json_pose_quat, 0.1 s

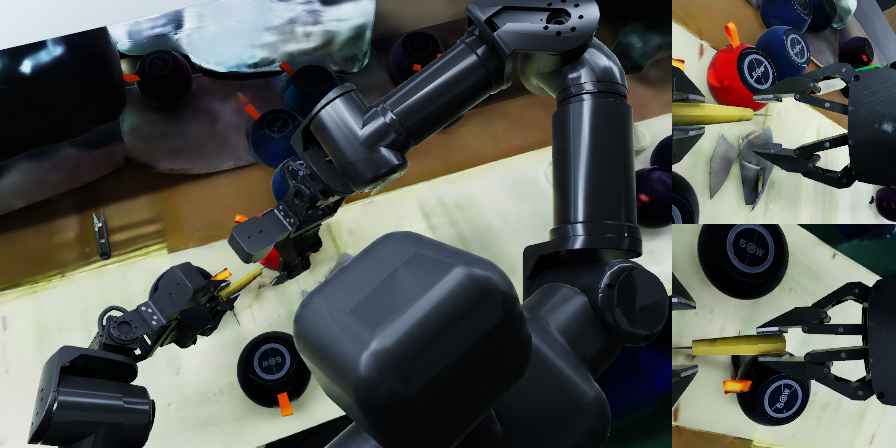R 377 -34 195, 16 42 -89, 99 0 17, 42. L 386 48 190, 12 -79 -60, -98 -1 -19, 17. Camera 5 133 1020, 38 -32 -87, -64 -77 0
{"right": {"position": [0.377, -0.034, 0.195], "rotation": [0.092, -0.675, -0.701, -0.211], "gripper": 0.042}, "left": {"position": [0.386, 0.048, 0.190], "rotation": [0.250, 0.606, -0.657, 0.371], "gripper": 0.017}}

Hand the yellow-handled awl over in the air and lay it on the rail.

{"right": {"position": [0.376, -0.045, 0.204], "rotation": [0.090, -0.675, -0.701, -0.212]}, "left": {"position": [0.420, 0.071, 0.179], "rotation": [0.244, 0.629, -0.637, 0.373], "gripper": 0.000}}
